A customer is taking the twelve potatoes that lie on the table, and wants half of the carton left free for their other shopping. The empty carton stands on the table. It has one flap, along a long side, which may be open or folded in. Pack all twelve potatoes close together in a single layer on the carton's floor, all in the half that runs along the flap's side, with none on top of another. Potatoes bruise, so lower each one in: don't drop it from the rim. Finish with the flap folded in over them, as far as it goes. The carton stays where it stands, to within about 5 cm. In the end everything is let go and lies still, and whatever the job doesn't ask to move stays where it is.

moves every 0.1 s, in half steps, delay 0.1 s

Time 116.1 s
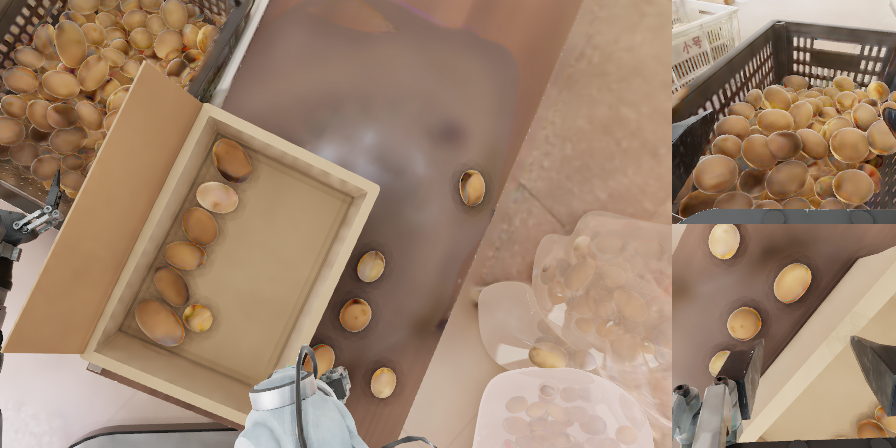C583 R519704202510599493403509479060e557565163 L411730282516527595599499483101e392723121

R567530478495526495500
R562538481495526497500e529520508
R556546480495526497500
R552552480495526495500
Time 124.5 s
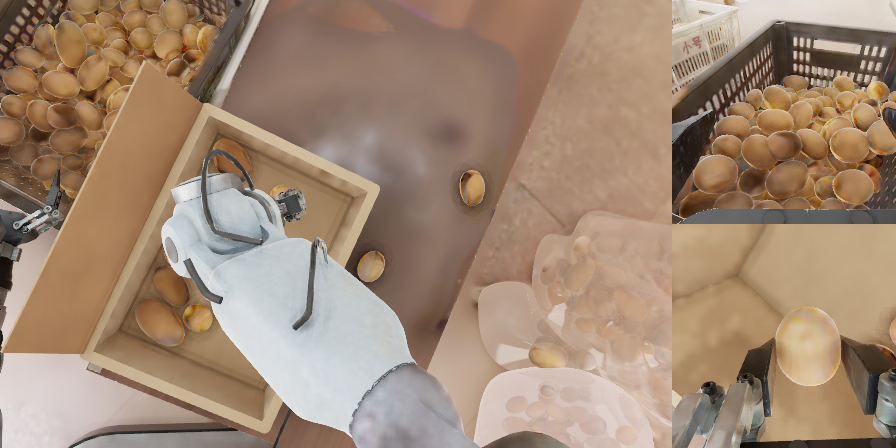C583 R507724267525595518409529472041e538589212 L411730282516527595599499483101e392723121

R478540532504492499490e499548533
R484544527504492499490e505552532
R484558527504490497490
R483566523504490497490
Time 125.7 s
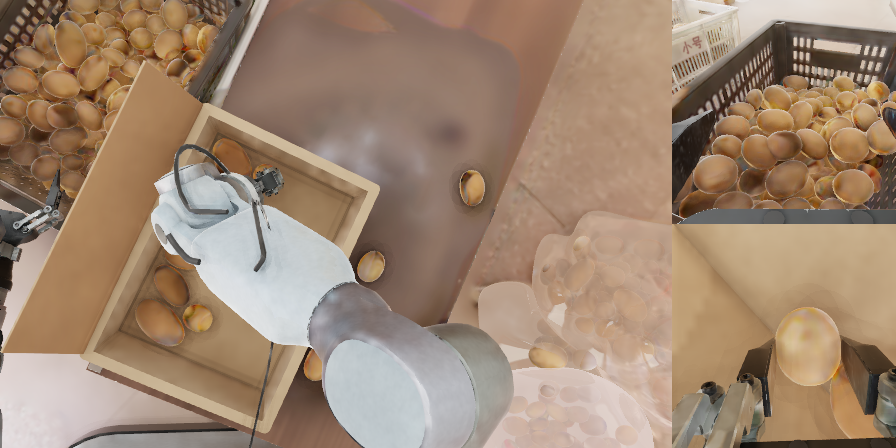C583 R502747277527593524414534463041e534611225 L411730282516527595599499483101e392723121

R495514505
R495516505
R497514507
R497510507
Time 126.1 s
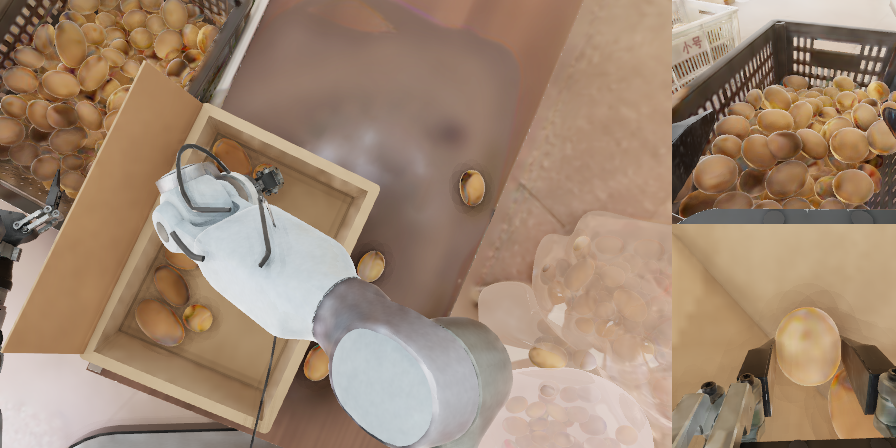C583 R501750277526593524413534463041e536614226 L411730282516527595599499483101e392723121

R497504505500500502514e512516502
R499502504500500502509e516516502
R498502502500500502506
R496502503
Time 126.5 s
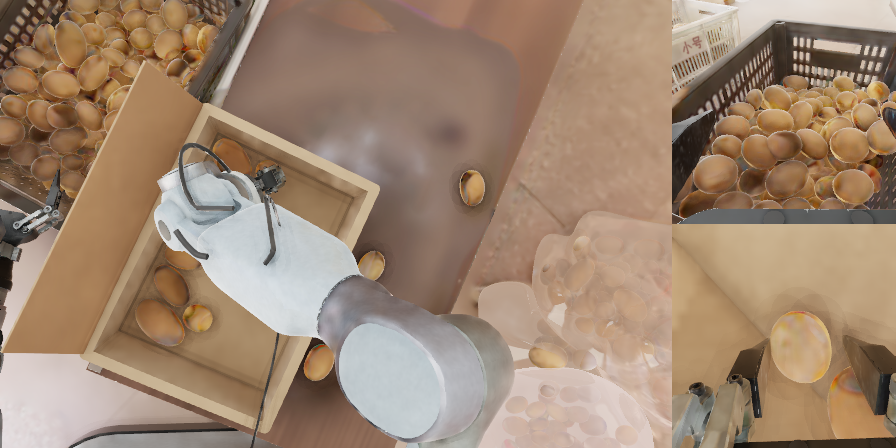C583 R501750278526594524413533463049e537616226 L411730282516527595599499483101e392723121

hold
hold
R498486500
R496472499
R495444495500504502500
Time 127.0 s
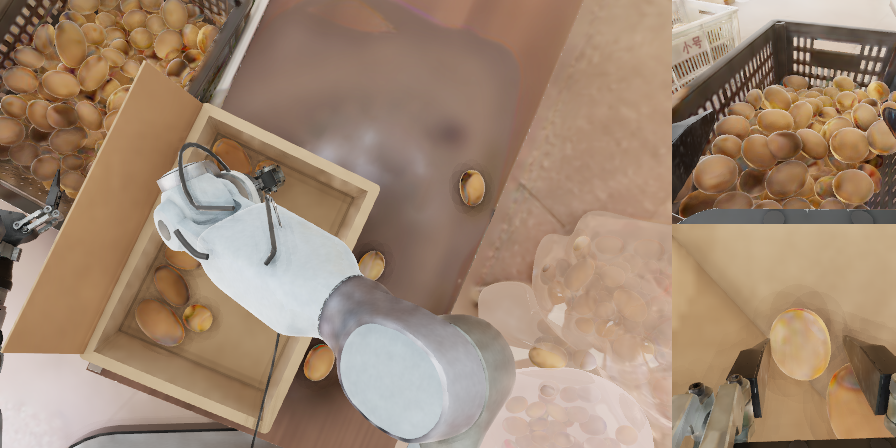C583 R501748278525594524413533463049e538614225 L411730282516527595599499483101e392723121

R495424491501506504500
R503404477500512512500
R512394460499518518500
R526398444497520519500
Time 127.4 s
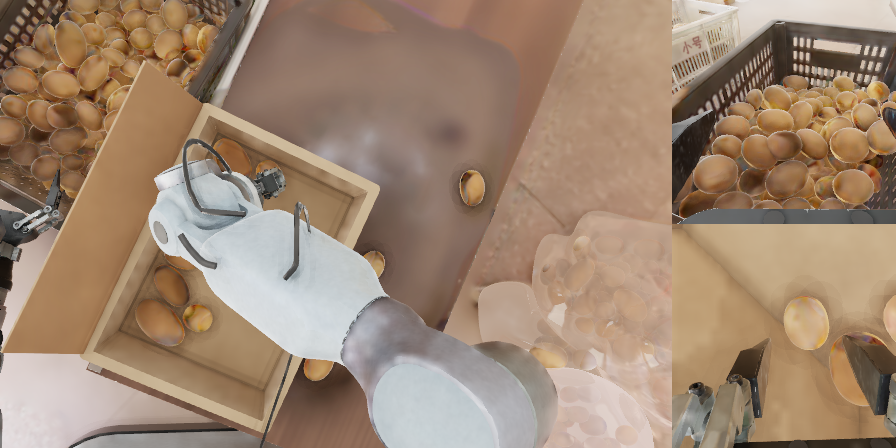C583 R502731273520596521408525471049e546604217 L411730282516527595599499483101e392723121

R528406431497518519500e571424419
R537416420497518519500e573432408
R542420417496520517500
R546430412494520517500
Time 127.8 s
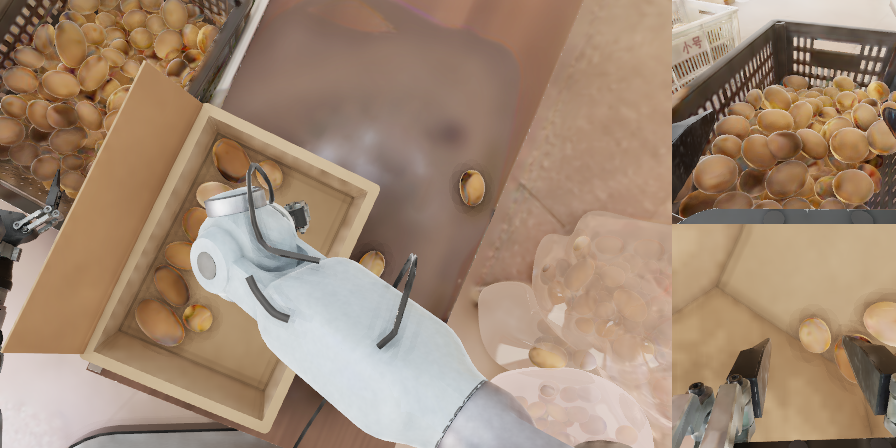C583 R508714258509598515402512485049e562592200 L411730282516527595599499483101e392723121

R548434412495520519500
R546454418494518515506
R540470429496516513506
R537478434496514511500
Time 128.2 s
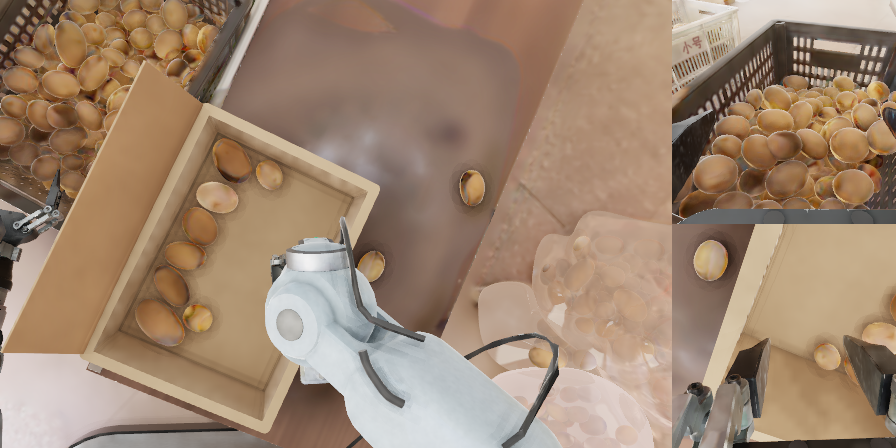C583 R516704242500599511400500498053e577591181 L411730282516527595599499483101e392723121

R526486456497508509500
R526494456495508509506
R534498444493512509505e546534428
R539500436494514511500
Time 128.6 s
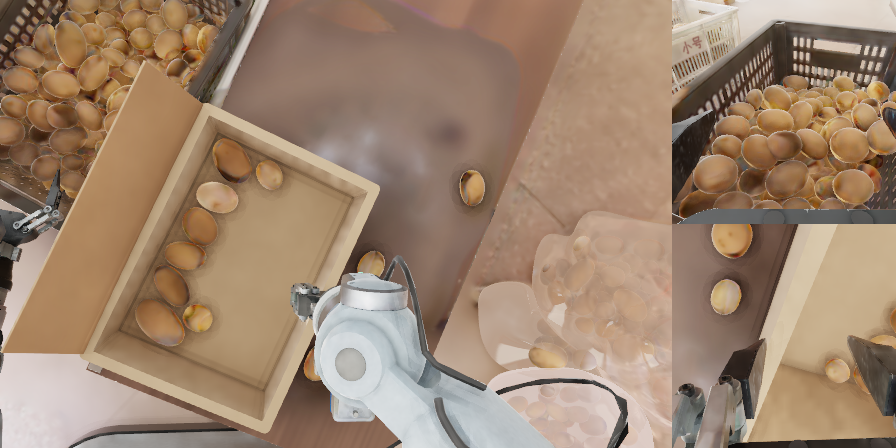C583 R522702232494599508400493506058e587596167 L411730282516527595599499483101e392723121

R526500456497508509500
R522510454497510509507
R526518444495514509507
R526524433492516513505
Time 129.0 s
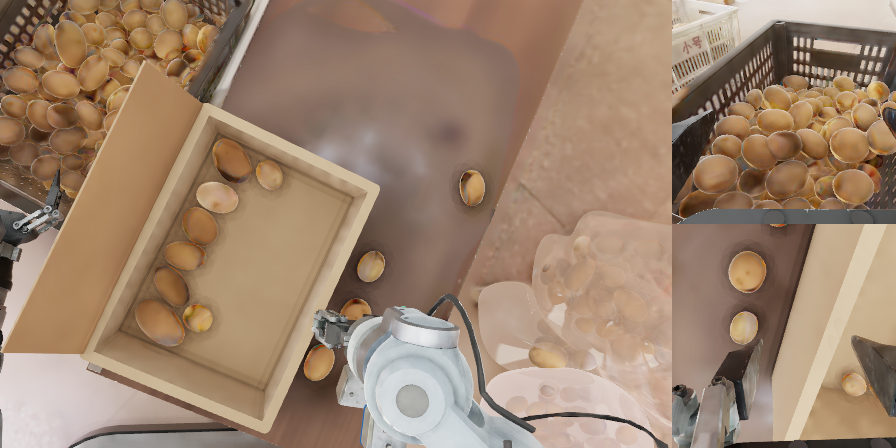C583 R529704222489599506402488515064e596608154 L411730282516527595599499483101e392723121

R514516456495510509500
R502526461497510509506e511544454
R505540453495514509506e502510445
R506552443492516511500
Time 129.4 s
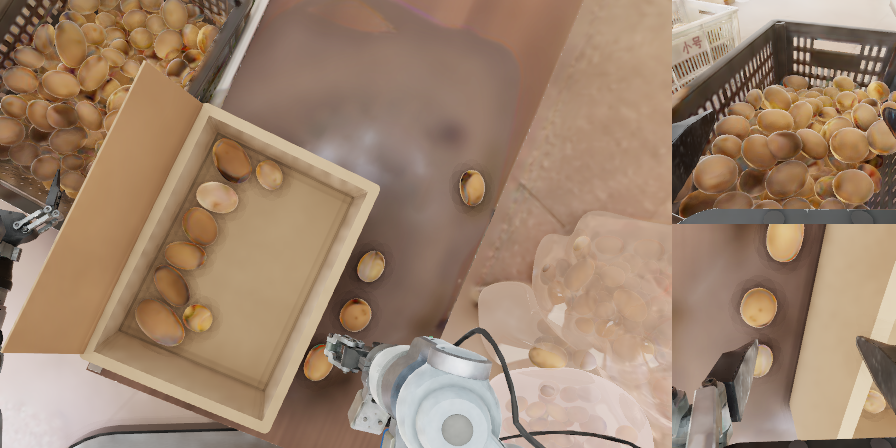C583 R531710213482598504405482524070e600619143 L411730282516527595599499483101e392723121

R504534461495510507500
R503540465494512503500
R492552463497514505500
R489564451493516505500
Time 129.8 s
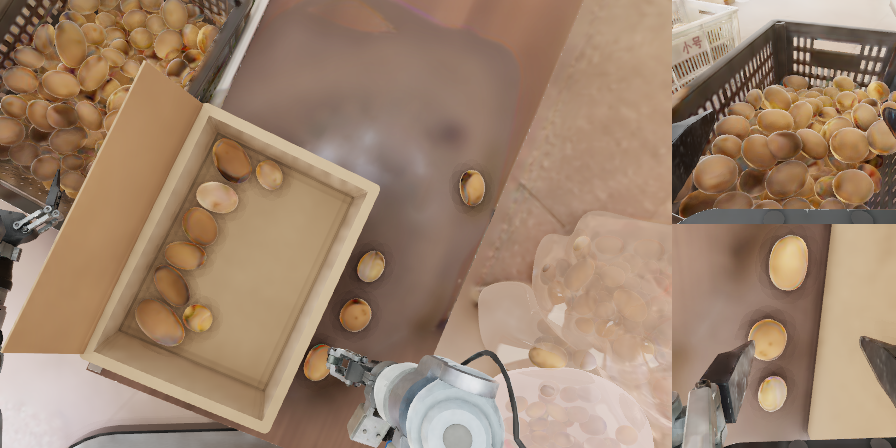C583 R531719207478597504408478534071e599616136 L411730282516527595599499483101e392723121

R492544463494510503500
R488546472496510503500
R487552478498512502500
R481554470495510505500
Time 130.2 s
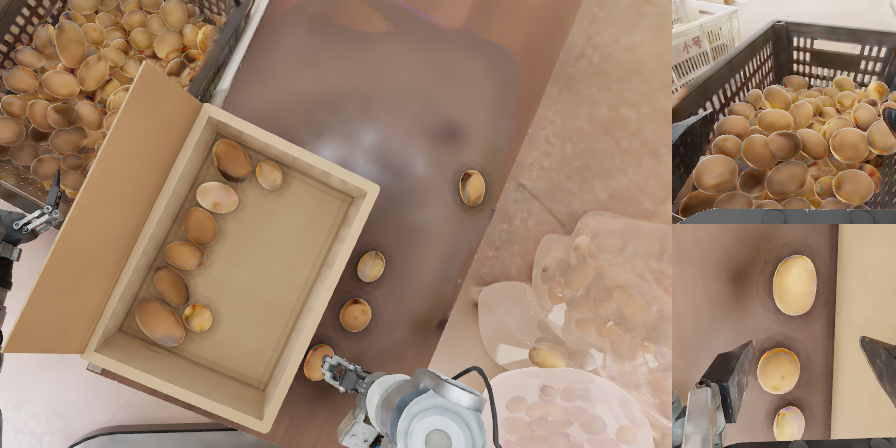C583 R529728202477597504412477542071e599615136 L411730282516527595599499483101e392723121

R486544476497508505500
R489532483498506502500
R492526487498504500500
R491524491498504500500
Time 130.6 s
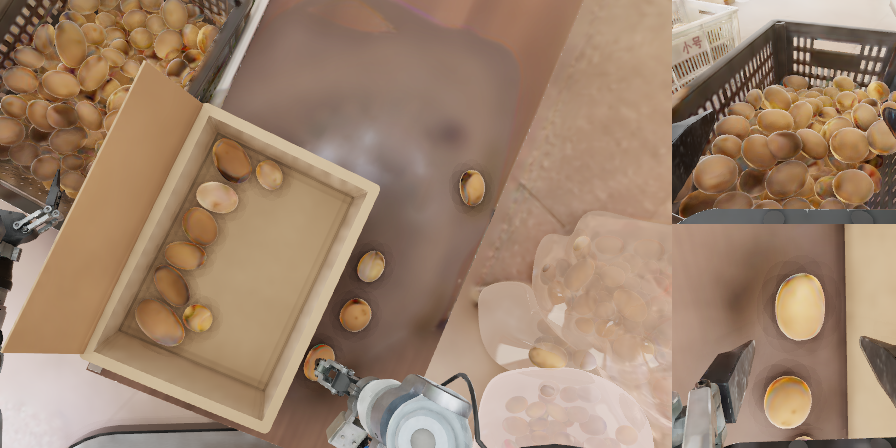C583 R527735199475597504415476547071e600617138 L411730282516527595599499483101e392723121

R491520493
R493518495500504500500
R495516497
R495516495498502502500
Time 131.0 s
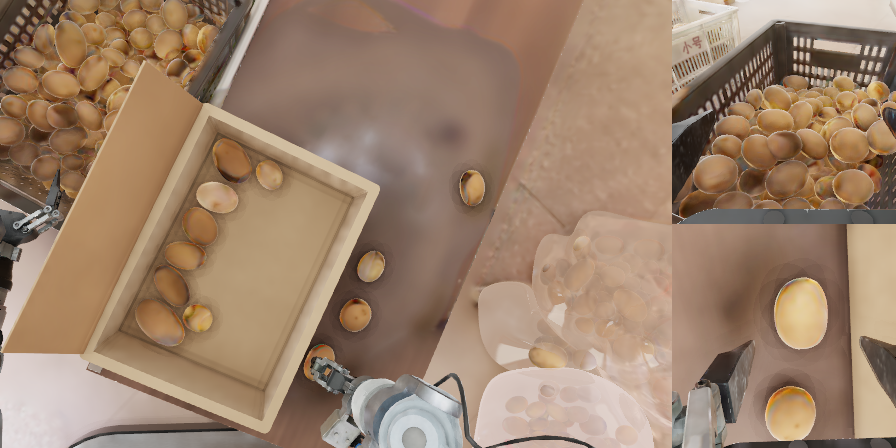C583 R526739199476597505416476549071e601620139 L411730282516527595599499483101e392723121

R493516495
R498514498500502500500
R498508498
R497502496
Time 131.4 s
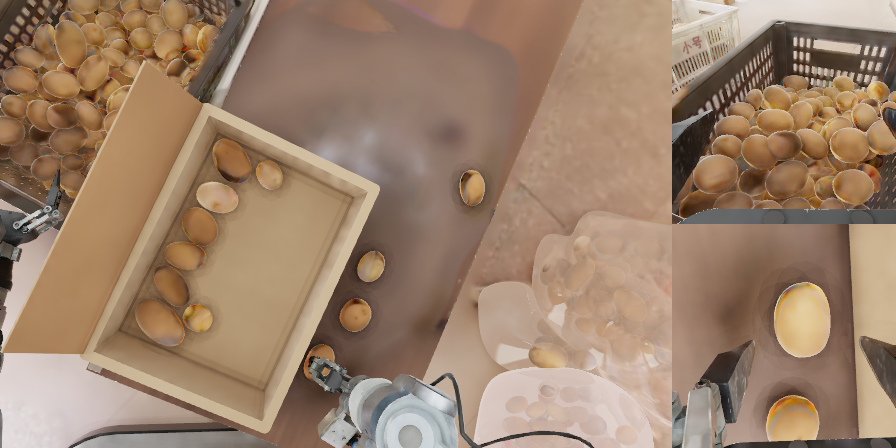C583 R526741198475597505417476550071e601622140 L411730282516527595599499483101e392723121

hold
hold
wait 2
R496518501498504500500
R492536501498506500500
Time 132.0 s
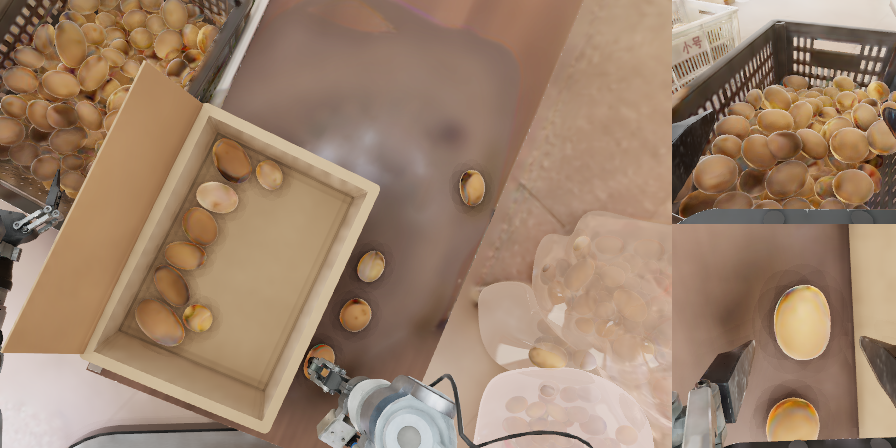C583 R525742198475597505417476551071e601625141 L411730282516527595599499483101e392723121

R490546499498506500500
R492546499
R494536499498502500492
R496526501498502500492
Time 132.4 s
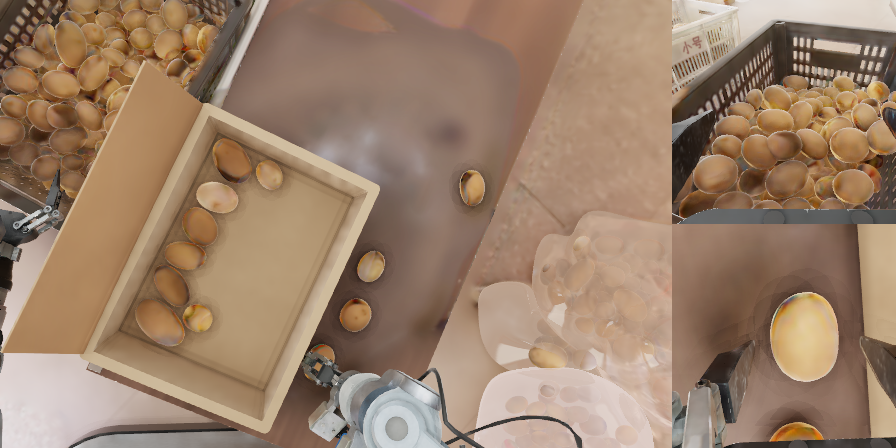C583 R523750198475597505419476553069e603633143 L411730282516527595599499483101e392723121

R498514500498500498464
R500506500500500498468
R501500504502500500478
R503500504500500500489
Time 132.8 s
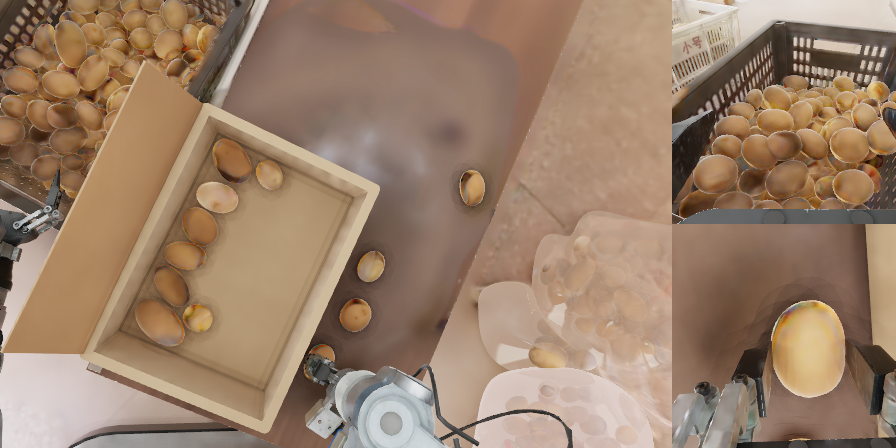C583 R522752198475597505418477553045e603636144 L411730282516527595599499483101e392723121

R502500500500500500489
R500500502500500500489
R500486502
R500472500
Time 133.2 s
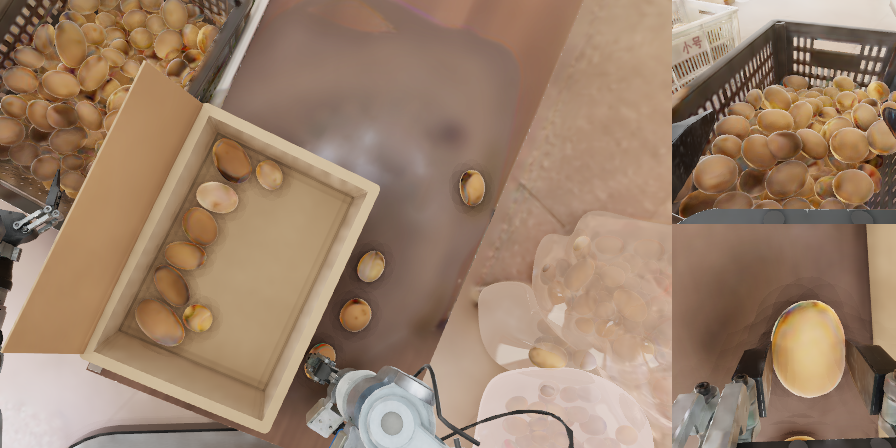C583 R523752198475597504419477553045e603634143 L411730282516527595599499483101e392723121

R500446502
R500428502
R499450506
R499482504
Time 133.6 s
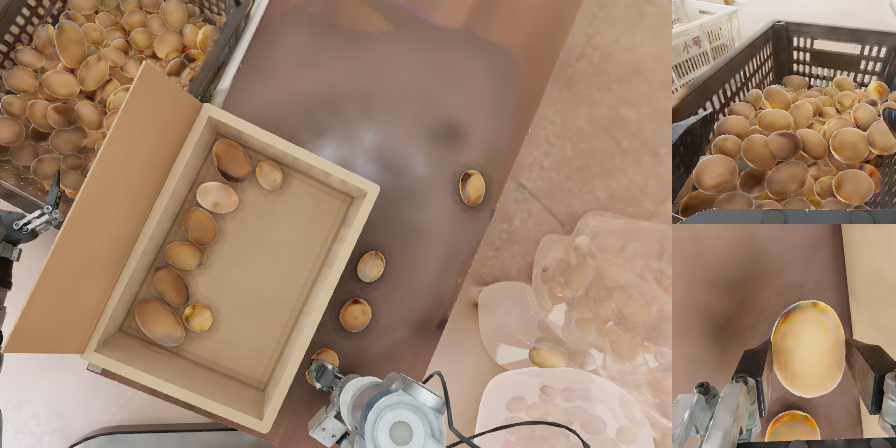C583 R523741198476597505419477553045e602627142 L411730282516527595599499483101e392723121

hold
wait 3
R500480500498508502490
R500460502496514503490
R507438509498522500490
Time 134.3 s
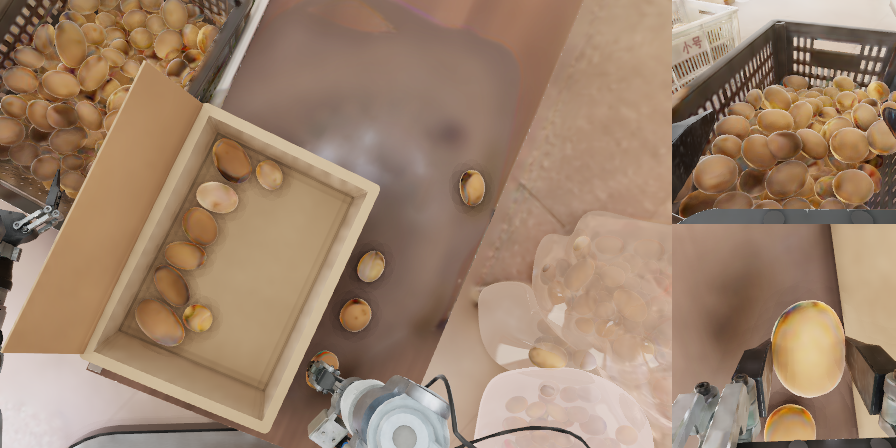C583 R523737198474597504422477558045e601623139 L411730282516527595599499483101e392723121

R510424513496528499490
R513414516495532497490
R512408525496534499490
R506408529496536499490
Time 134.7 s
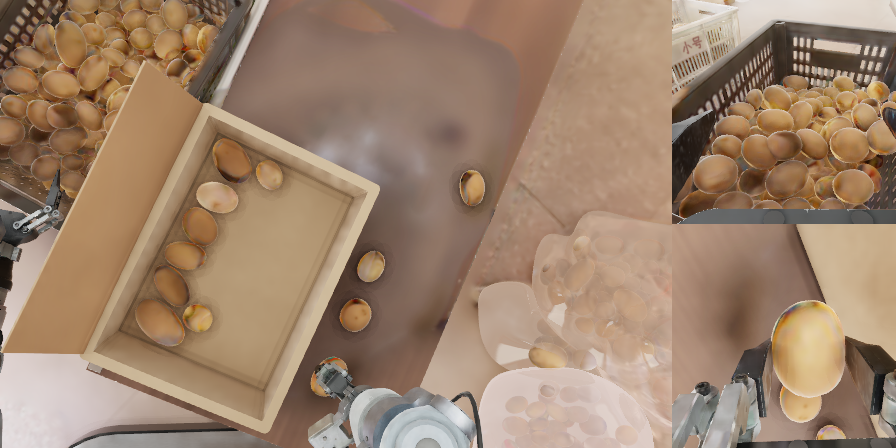C583 R524721199475597504437481575045e599615135 L411730282516527595599499483101e392723121

R503410536495538497490
R487416538497538496490
R474424542499538496490e515532544
R458440541497536496490e509512573
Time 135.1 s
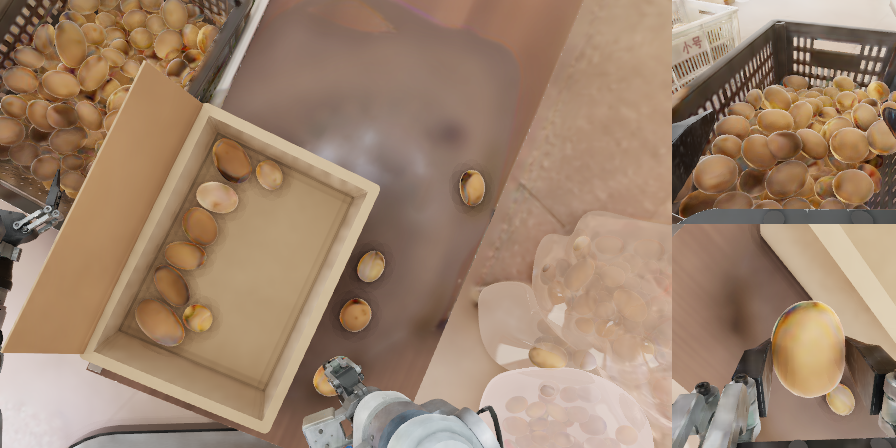C583 R522705205479598506461486591045e599614136 L411730282516527595599499483101e392723121

R450454542497534496490
R461476526498522498490
R458492529500522498490e461404562
R446502532497530496490e441384580
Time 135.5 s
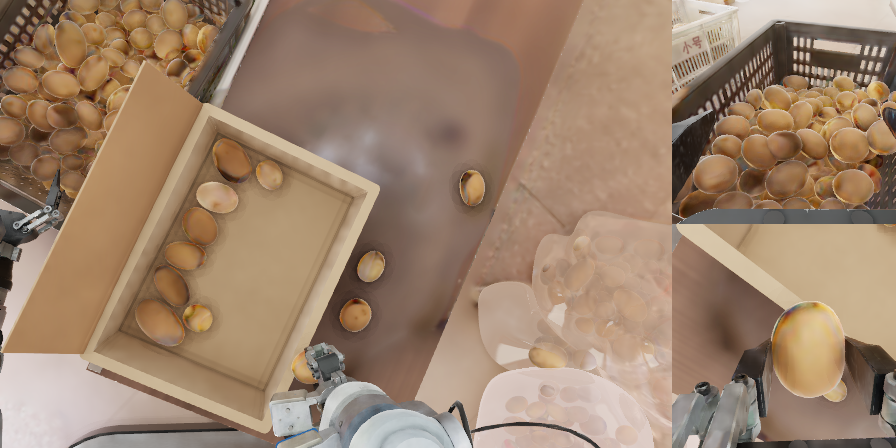C583 R513699211481598509480487597045e596607150 L411730282516527595599499483101e392723121

R465504525499522494490
R461516524499520496490
R448526528499528496490e396380574
R465524523499522494490e403400565
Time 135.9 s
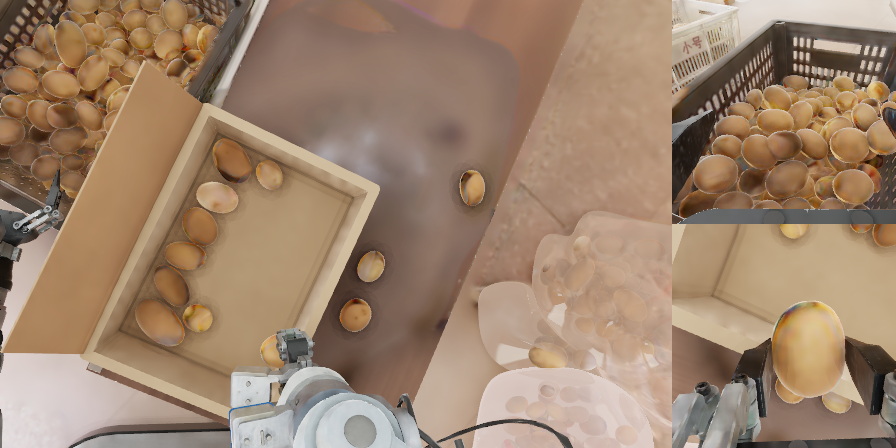C583 R503702217485598511500489599045e583590163 L411730282516527595599499483101e392723121

R467532521499522494490
R457540525499528496490
R464538519499522496490e414460571
R464540519501522496490e407468568
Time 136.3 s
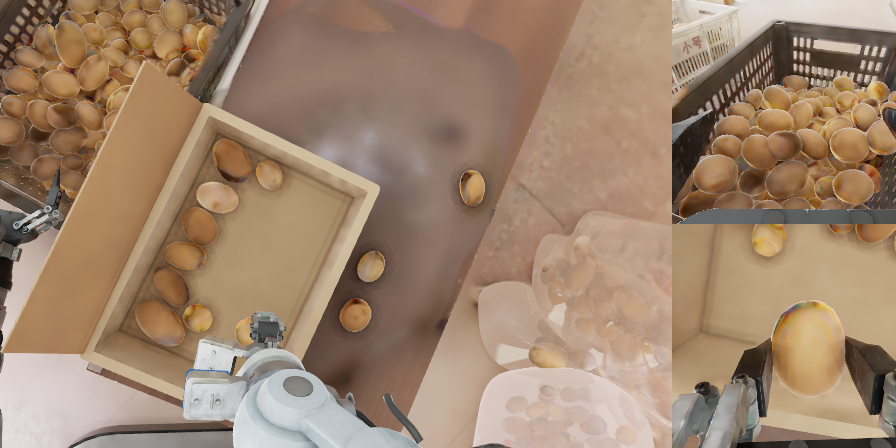C583 R495709221490599513516489598045e565577178 L411730282516527595599499483101e392723121

R461548524501528496490
R464544517499522496490
R462544518502522498490e389482557
R457550523504526497490e371486558
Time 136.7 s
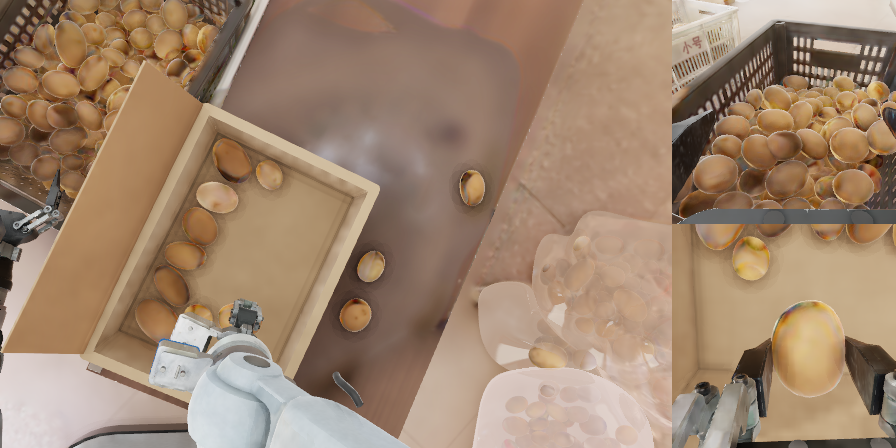C583 R488717224494599515534488593045e548574191 L411730282516527595599499483101e392723121

R471544523503522493490
R468548519502524498490
R463554522504528499490
R470550517502522498490
